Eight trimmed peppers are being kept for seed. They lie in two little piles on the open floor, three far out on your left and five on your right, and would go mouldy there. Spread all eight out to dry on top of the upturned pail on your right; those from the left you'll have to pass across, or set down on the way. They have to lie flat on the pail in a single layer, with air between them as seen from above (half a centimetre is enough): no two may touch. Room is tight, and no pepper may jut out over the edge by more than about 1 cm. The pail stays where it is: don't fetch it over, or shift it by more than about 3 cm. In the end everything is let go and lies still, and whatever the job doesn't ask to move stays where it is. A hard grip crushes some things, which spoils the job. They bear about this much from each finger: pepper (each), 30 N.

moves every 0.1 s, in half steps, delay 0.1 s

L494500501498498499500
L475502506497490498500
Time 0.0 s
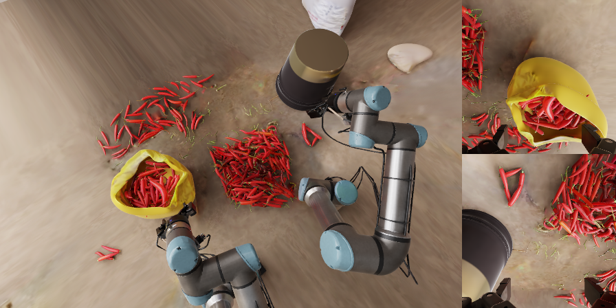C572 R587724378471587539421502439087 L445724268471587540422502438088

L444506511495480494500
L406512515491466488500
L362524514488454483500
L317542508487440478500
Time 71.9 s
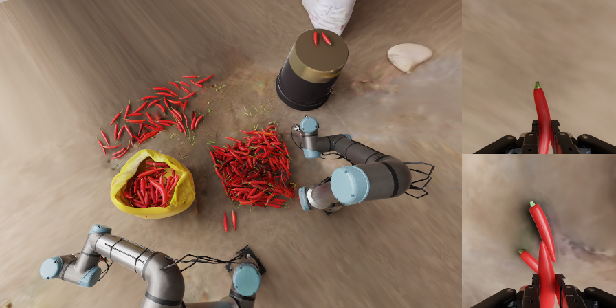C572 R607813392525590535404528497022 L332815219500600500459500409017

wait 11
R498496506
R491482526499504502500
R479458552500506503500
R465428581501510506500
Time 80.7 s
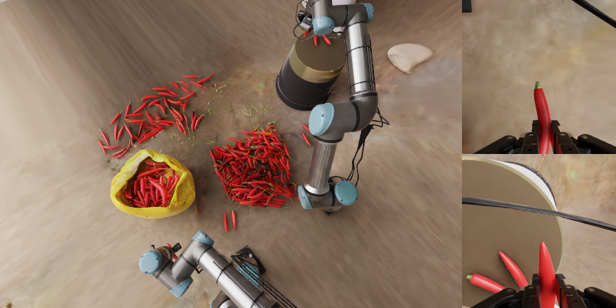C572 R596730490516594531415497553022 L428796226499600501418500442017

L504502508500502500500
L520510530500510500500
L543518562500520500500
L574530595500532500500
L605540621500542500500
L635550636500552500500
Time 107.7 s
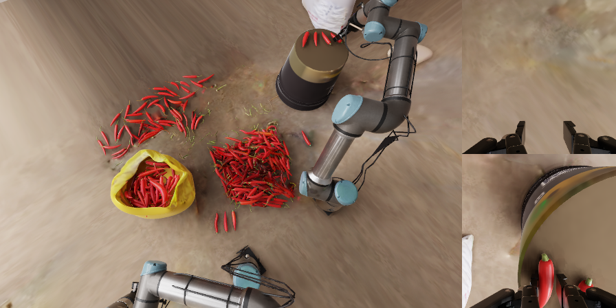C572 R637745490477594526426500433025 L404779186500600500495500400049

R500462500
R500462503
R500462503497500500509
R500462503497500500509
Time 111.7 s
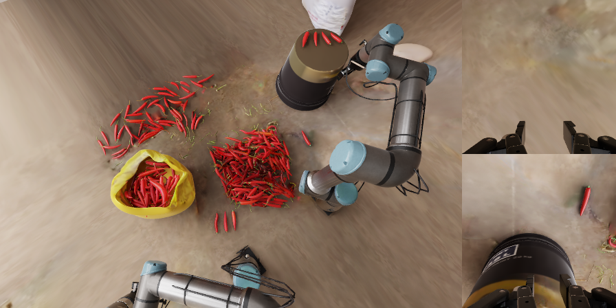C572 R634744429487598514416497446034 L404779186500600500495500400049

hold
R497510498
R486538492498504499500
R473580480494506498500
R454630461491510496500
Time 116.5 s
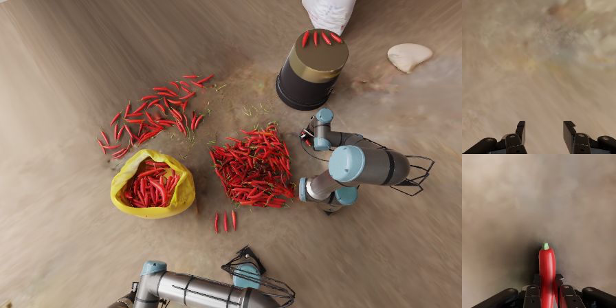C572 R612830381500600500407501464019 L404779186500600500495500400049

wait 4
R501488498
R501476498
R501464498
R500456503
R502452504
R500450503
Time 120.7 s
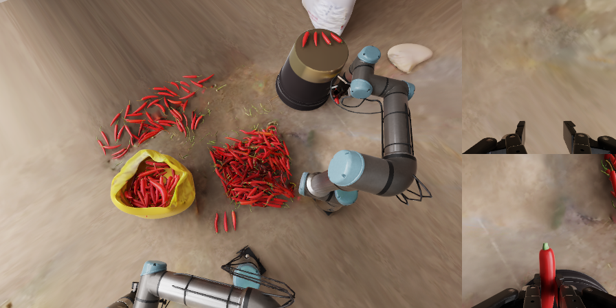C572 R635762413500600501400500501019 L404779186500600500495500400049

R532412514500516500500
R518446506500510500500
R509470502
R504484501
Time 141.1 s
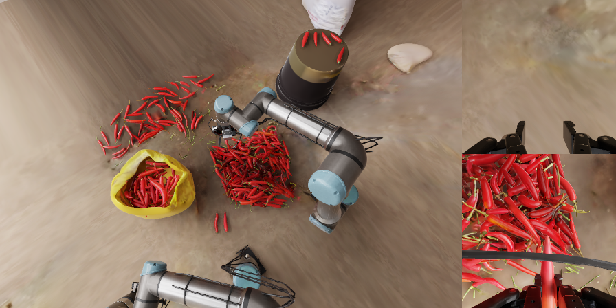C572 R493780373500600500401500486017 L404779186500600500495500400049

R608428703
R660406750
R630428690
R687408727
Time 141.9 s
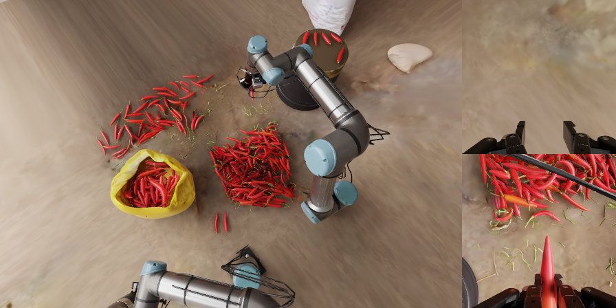C572 R528760425500600500401500485017 L404779186500600500495500400049

R674434628
R729416644
R678438606
R729422614
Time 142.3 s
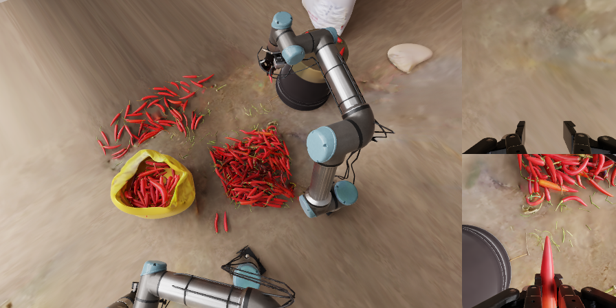C572 R551751443500600500401500484017 L404779186500600500495500400049

R676442582
R721430585500498500500
R749422578
R705438560
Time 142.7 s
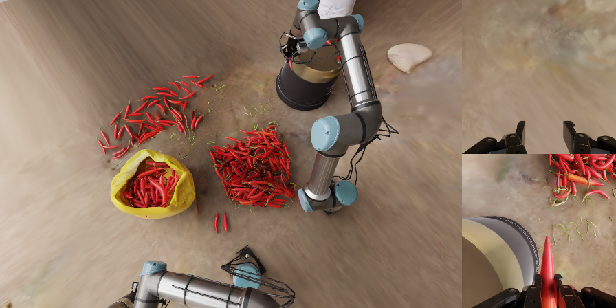C572 R576742455500600500401500484017 L404779186500600500495500400049

R719434551
R714436538
R708440528500498500500
R686446519
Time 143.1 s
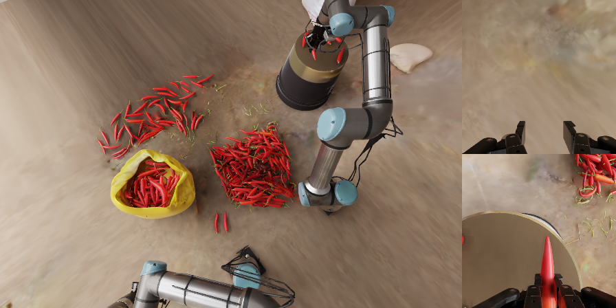C572 R602734462500600500401500483017 L404779186500600500495500400049

R642460511
R592476507
R553488502
R526496502
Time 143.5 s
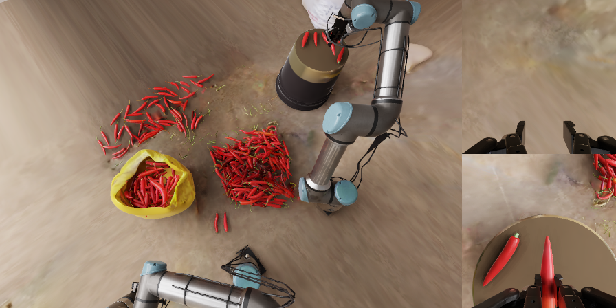C572 R621728463500600500401500483017 L404779186500600500495500400049

R512500501
R504502501
hold
hold
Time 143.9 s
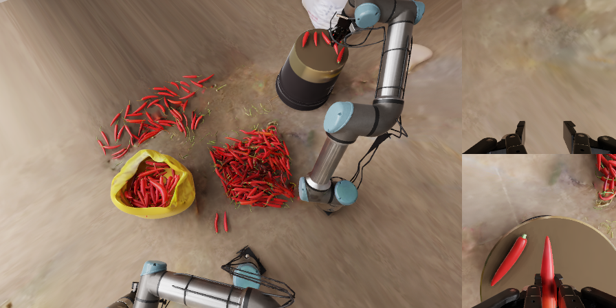C572 R623728463500600500401500483017 L404779186500600500495500400049

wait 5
R500510500
R500522500
R500532500
R501538498
R500540497
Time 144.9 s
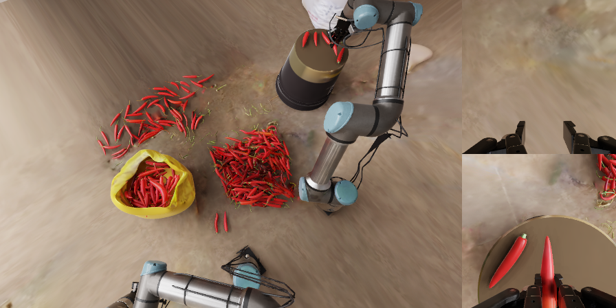C572 R623731464500600500402500483017 L404779186500600500495500400049

R500542497
R500544497
R501544498
R501544498
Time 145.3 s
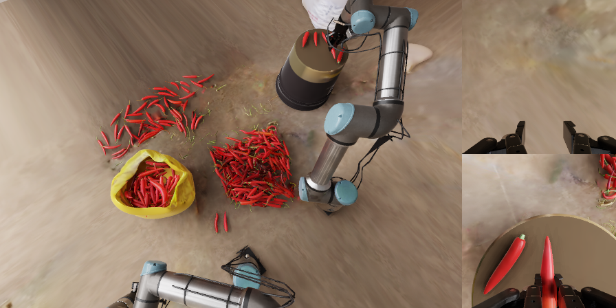C572 R623736464500600500402500483017 L404779186500600500495500400049

R501544498
R501544498
R501544498
R501538498
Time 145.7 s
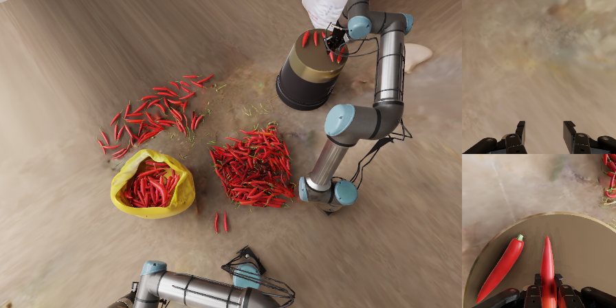C572 R623742464500600500402500483017 L404779186500600500495500400049

R501532498
R501522498500498500509
R501512498500498500509
R501506498500498500509
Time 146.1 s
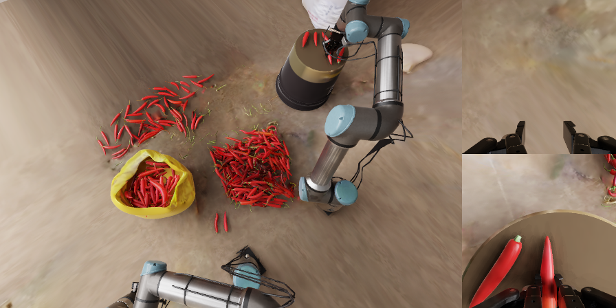C572 R623746464500600500402500482017 L404779186500600500495500400049

R500500500500500500509
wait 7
R500488500
R500478500
R500468500
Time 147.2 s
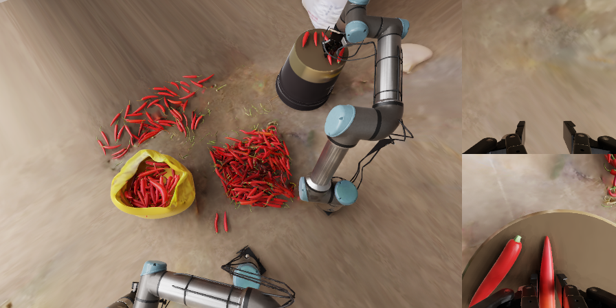C572 R623746463500600500402500482026 L404779186500600500495500400049

R500462500
R500460500
R500460500
R500460500500500500507
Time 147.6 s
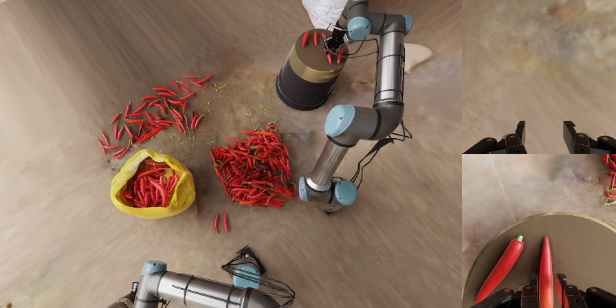C572 R623741463500600500402500482026 L404779186500600500495500400049

R500458500500500500507
R500458500500500500507
R502458501500500500507
R502458501
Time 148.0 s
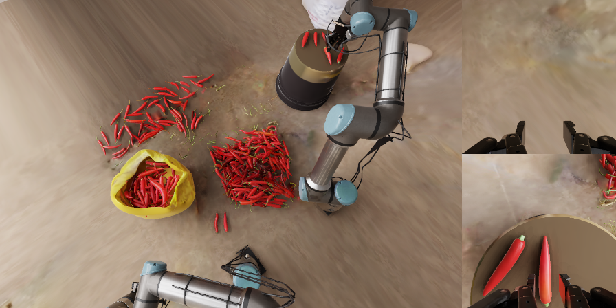C572 R623735463500600500402500482033 L404779186500600500495500400049

R500458503
R500458503
R499458502
R499470502
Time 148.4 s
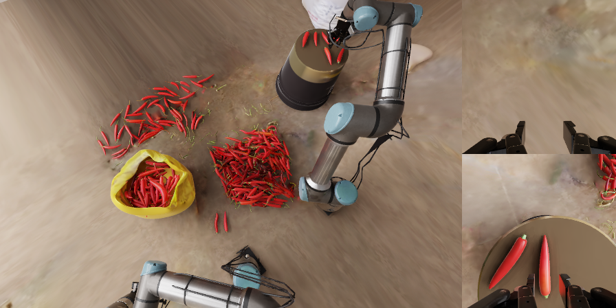C572 R623729463500600500402500482033 L404779186500600500495500400049

R500482500
R500492500
hold
hold
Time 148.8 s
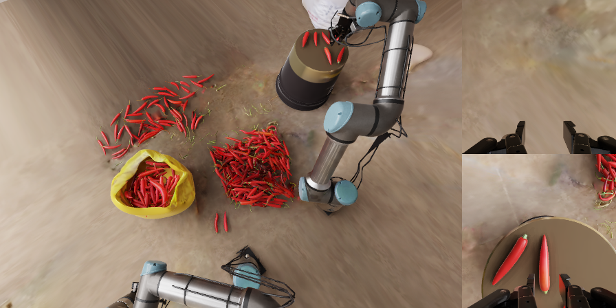C572 R623726463500600501402500483033 L404779186500600500495500400049

R500504503
R500506503
R500504503
hold
hold
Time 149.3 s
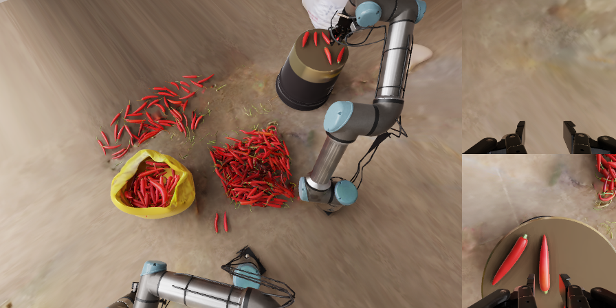C572 R624726463500600500402500483033 L404779186500600500495500400049

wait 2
R488502499
R460512497
R412526497
R353544490
R291560476
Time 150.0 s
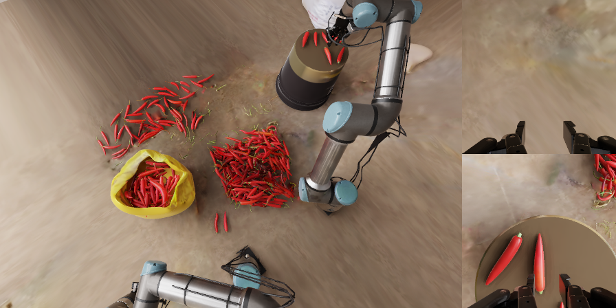C572 R619728464500600500402500482033 L404779186500600500495500400049

R232578454
R277566458
R241578432
R307558444
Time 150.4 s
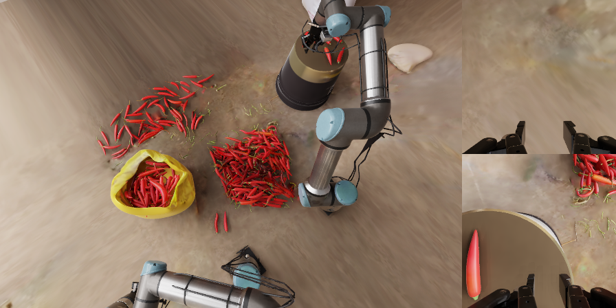C572 R592737460500600500402500482033 L404779186500600500495500400049

R258576409500502500500
R315558424
R258582379
R313564400
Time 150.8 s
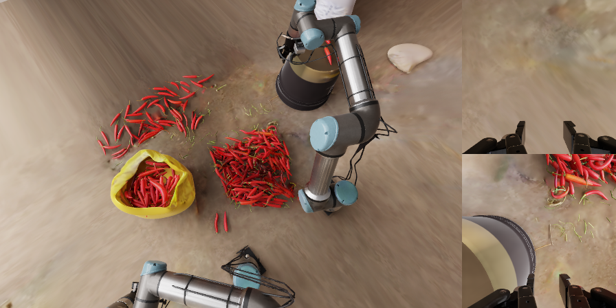C572 R566745452500600500401500483033 L404779186500600500495500400049

R258588346
R315568374
R266592312500502500500
R321572349
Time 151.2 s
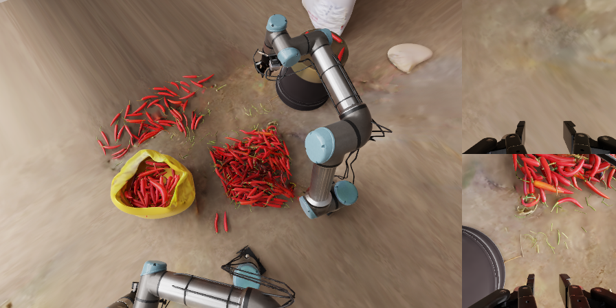C572 R540755437500600499401500483033 L404779186500600500495500400049

R282596280
R336574325
R307598254502502501500
R357574303
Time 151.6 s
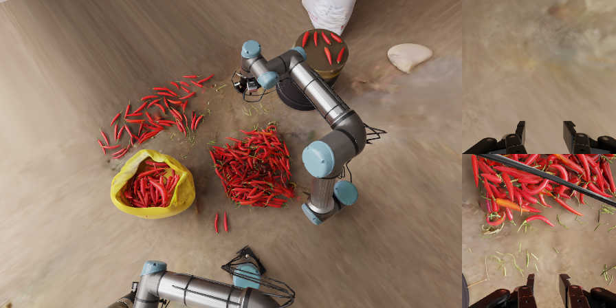C572 R516765415500600499401500484033 L404779186500600500495500400049

R338598232
R382574290
R373596218500502500500
R410572280
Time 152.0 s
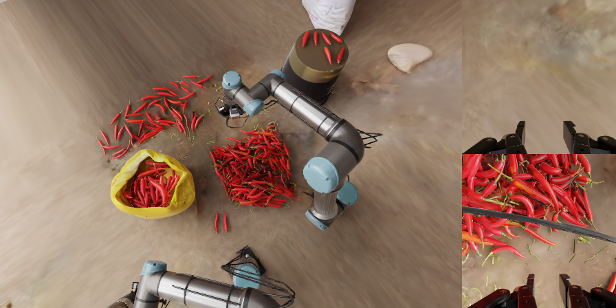C572 R498776388500600500401500485033 L404779186500600500495500400049

R410592213
R438570279
R446588218500502500500
R464566284
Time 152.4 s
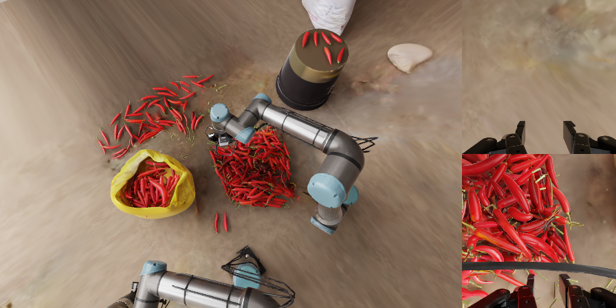C572 R487786357500600499401500485033 L404779186500600500495500400049

R478580232
R489560294
R507574250502502501500
R526582225
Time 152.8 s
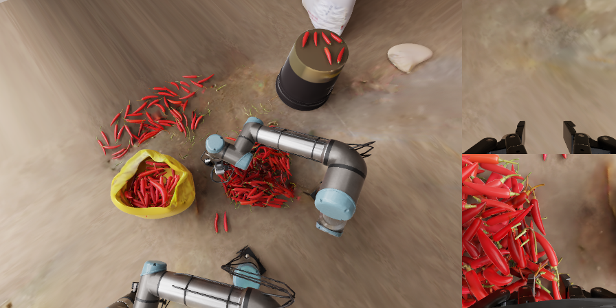C572 R483796328501600499401500486033 L404779186500600500495500400049

R528566276
R545568266
R558566279
R566562287
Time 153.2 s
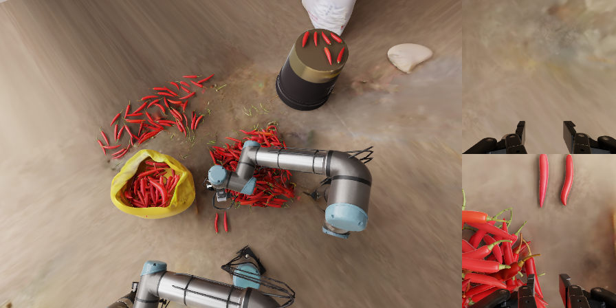C572 R486805299500600500401500486033 L404779186500600500495500400049

R566554315500502500500
R557540360
R540526410
R524514448
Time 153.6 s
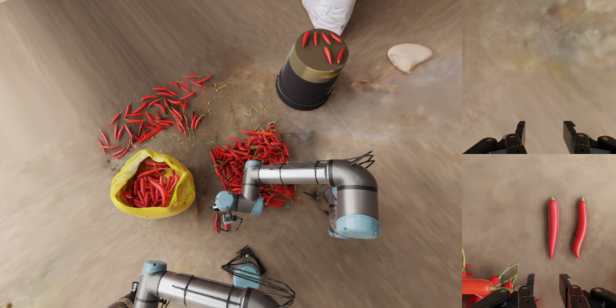C572 R493811277500600500401500487033 L404779186500600500495500400049

R513506472
R506502485
R503500492
R501498496
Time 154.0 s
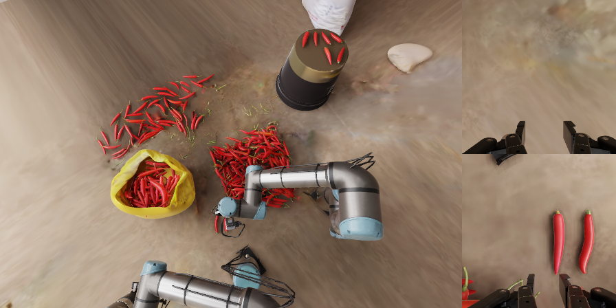C572 R495813272501600500401501487033 L404779186500600500495500400049

hold
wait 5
R497506490
R493512482
R490516473
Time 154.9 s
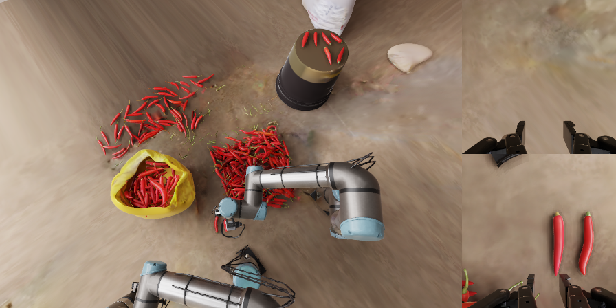C572 R495813271500600500401500487033 L404779186500600500495500400049

R487520468
R486522465
R486524462
R486524462
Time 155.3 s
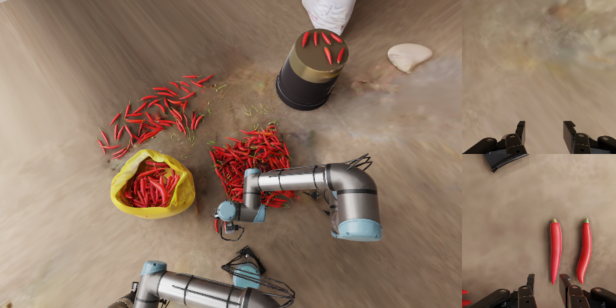C572 R494815268500600500401500487033 L404779186500600500495500400049

R484526461
R486528462
R486528462
R486532465
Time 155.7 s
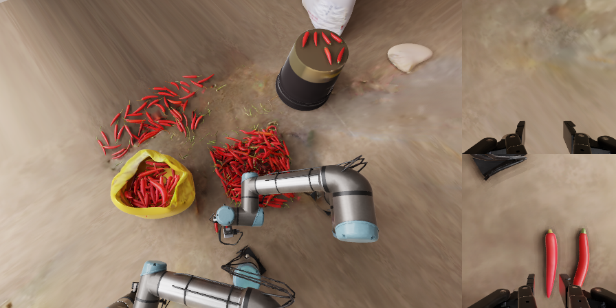C572 R492817263500600500401500487033 L404779186500600500495500400049

R488534469
R491540476
R493544482
R496546489
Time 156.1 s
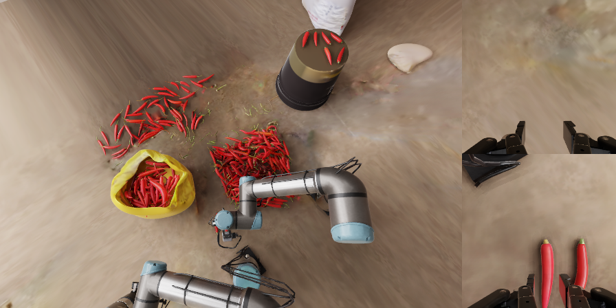C572 R491821260500600500401500487033 L404779186500600500495500400049

R498548493
R500544497
R501540498
R501528498500500500483
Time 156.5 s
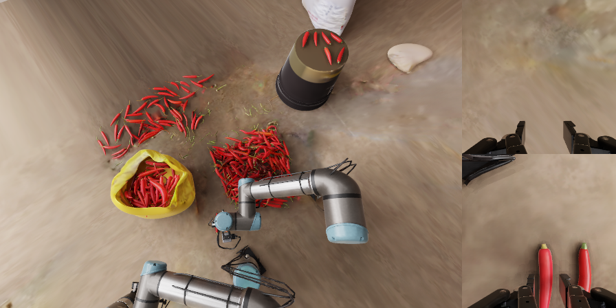C572 R490826259500600500401500487033 L404779186500600500495500400049

R503520500500500500483
R503512500500500500483
R503508500
R500506500
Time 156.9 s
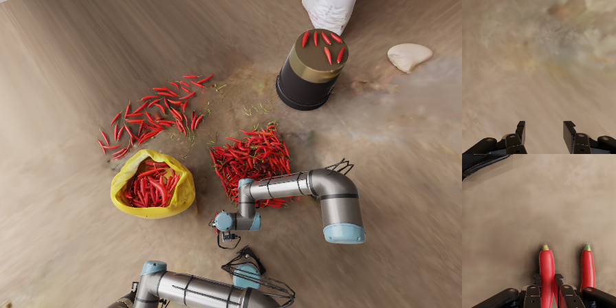C572 R490828259500600500401500487017 L404779186500600500495500400049

R500506500
R500504500
R500504500
hold
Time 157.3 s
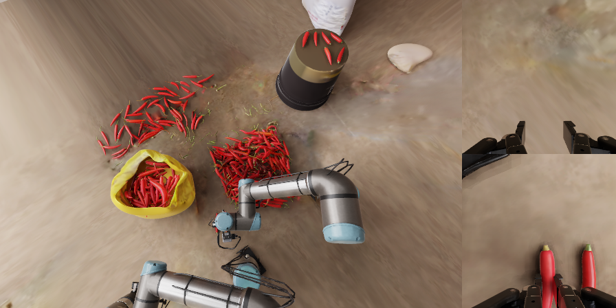C572 R490829259500600500401500487016 L404779186500600500495500400049

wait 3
R500488500
R500476500
R500466500
R500458500
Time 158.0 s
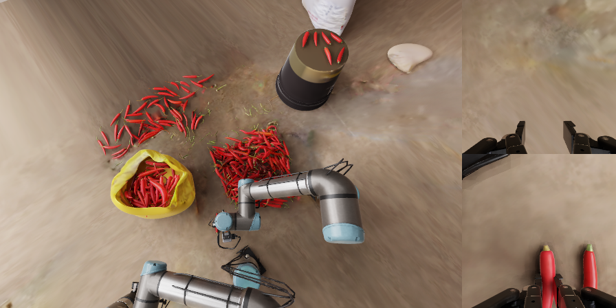C572 R491829259500600500401500487016 L404779186500600500495500400049

R499452502
R500452503
R502452507
R504452511
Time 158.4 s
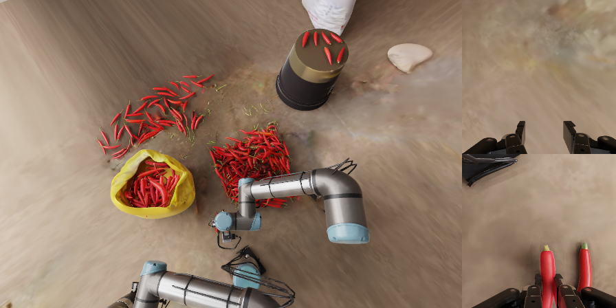C572 R491824259501600500401500487016 L404779186500600500495500400049

R505454516
R507456520
R509458522
R511460526
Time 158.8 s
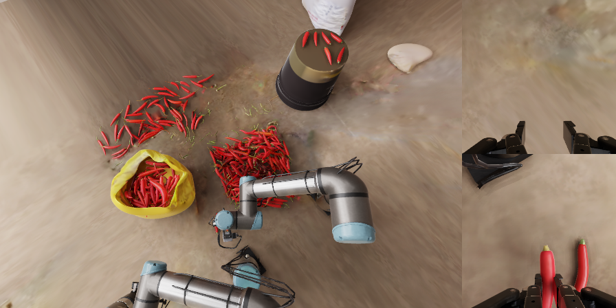C572 R492819260500600500401500487016 L404779186500600500495500400049

R510470520
R506480515
R504488508
R501492506
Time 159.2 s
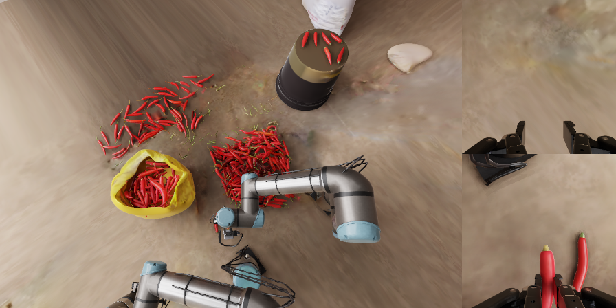C572 R493816262500600500401500487016 L404779186500600500495500400049

R502494504
R500496503
R500496503
hold
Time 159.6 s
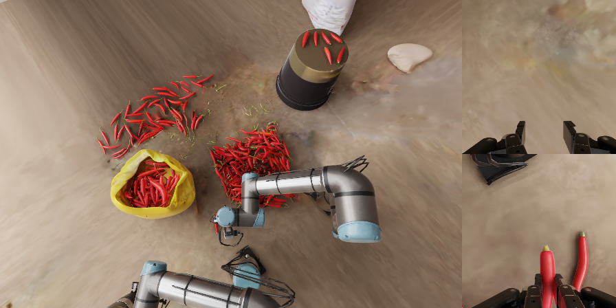C572 R493815263500600500401500487016 L404779186500600500495500400049

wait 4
R496500505
R489494522
R477486550
R463474587500496500500
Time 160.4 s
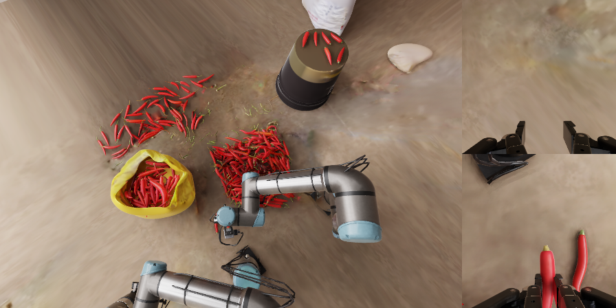C572 R493814264500600500401500487016 L404779186500600500495500400049

R451462628
R442450671501492498500
R439438712501492498500
R444426753501490498500
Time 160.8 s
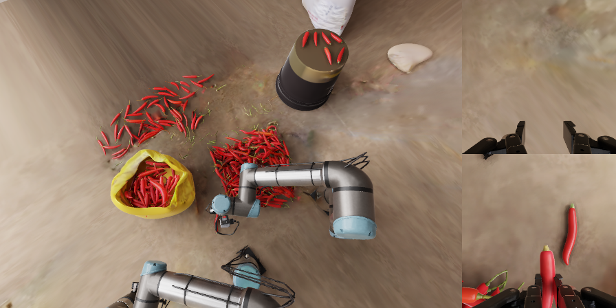C572 R487810278500600500401500485016 L404779186500600500495500400049

R460442704501492498500
R471434733500490500500
R486424762500490500500
R494438715500492500500
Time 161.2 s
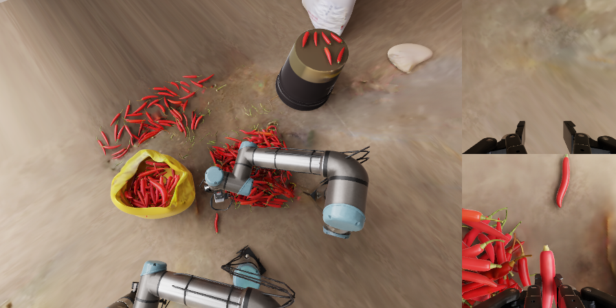C572 R481802305500600500402500482016 L404779186500600500495500400049

R511426756498490499500
R535414788498490499500
R534430735498490499500
R561416773500490500500
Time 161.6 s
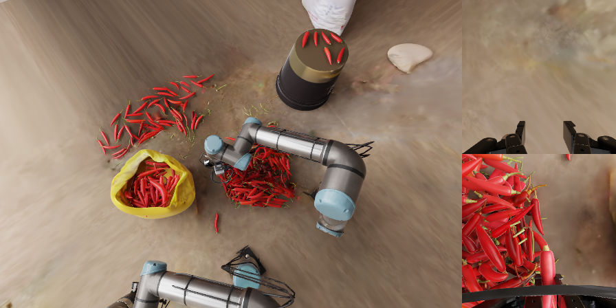C572 R482793336500600500403500478016 L404779186500600500495500400049

R552438701500492500500
R584422742500490500500
R568440683500492500500
R605422731500490500500
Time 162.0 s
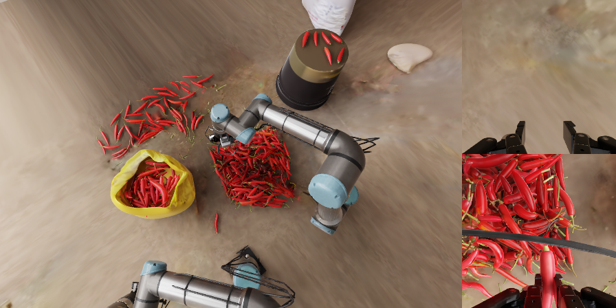C572 R489783364500600500403500474016 L404779186500600500495500400049

R584440675500494500500
R626422719498492499500
R603440667498494499500
R648422706498490499500
